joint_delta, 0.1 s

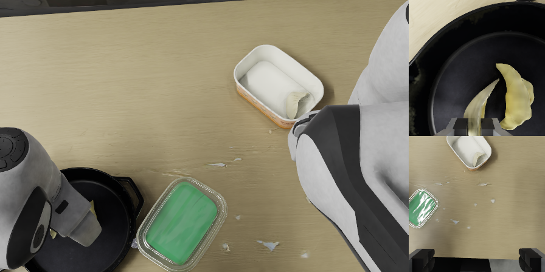R joints 0 -37 1 -159 0 120 44, 330 -216 315, -2 -1 -100, 3 -100 1, 78. L joints 15 19 -7 -156 23 174 73, 378 241 42, 0 0 -100, -67 -74 0, 11. Camera 85 11 962, 41 -4 -91, -10 -100 0

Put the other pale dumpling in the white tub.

L515490486498493491510497
